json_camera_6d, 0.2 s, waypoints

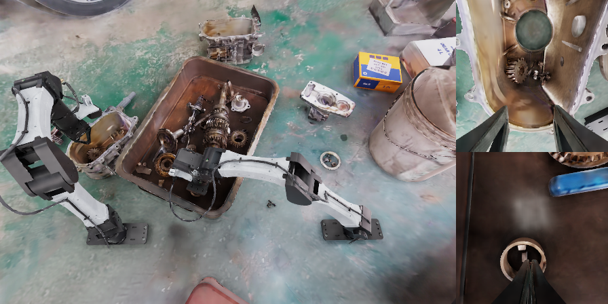R -115 119 936, -28 38 88, 26 -85 45, 4. L -493 -50 876, 1 47 88, 82 50 -27, 44. Camera 928, 0 -47 -88
{"right": {"position": [-0.115, 0.119, 0.936], "rotation": [-0.923, -0.358, -0.143, 0.262, -0.855, 0.449], "gripper": 0.004}, "left": {"position": [-0.493, -0.050, 0.876], "rotation": [0.570, -0.725, 0.386, 0.821, 0.500, -0.274], "gripper": 0.044}}

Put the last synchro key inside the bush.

{"right": {"position": [-0.116, 0.121, 0.939], "rotation": [-0.923, -0.357, -0.142, 0.261, -0.854, 0.450], "gripper": 0.000}, "left": {"position": [-0.493, -0.050, 0.876], "rotation": [0.570, -0.726, 0.385, 0.822, 0.501, -0.273], "gripper": 0.043}}
